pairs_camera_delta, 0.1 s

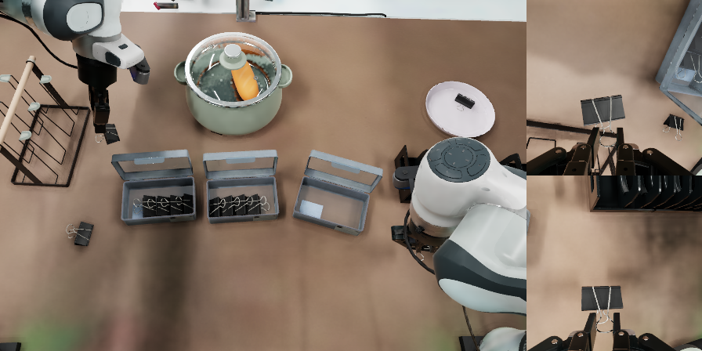R 325 141 785, 25 46 86, 97 -7 -24, 21. L -369 -115 879, -24 75 62, 41 65 -64, 22. Camera 863, 4 -45 -89

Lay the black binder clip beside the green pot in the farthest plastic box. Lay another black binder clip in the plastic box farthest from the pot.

R: position x=-26 y=-14 z=+5 rotation rx=-0.3 ry=-3.9 rz=-5.2 grip=-21 | L: position x=+27 y=-5 z=-17 rotation rx=+1.1 ry=-1.5 rz=-1.9 grip=-22
